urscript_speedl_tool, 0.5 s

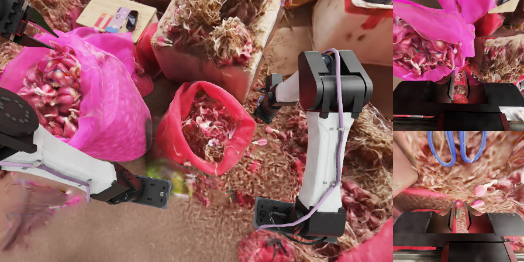R 225 801 277, 8 98 15, 78 3 -62, 26. L -381 317 326, -8 94 32, 45 -26 86, 25. Camera 871, -8 96 27, 100 8 0

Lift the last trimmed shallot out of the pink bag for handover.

speedl(in_tool([0.000, -0.001, 0.000, 0.00, 0.01, 0.00]), a=5) # right
rq_move(255) # right
speedl(in_tool([0.000, 0.000, 0.000, 0.00, 0.00, 0.00]), a=5) # left
rq_move(181) # left
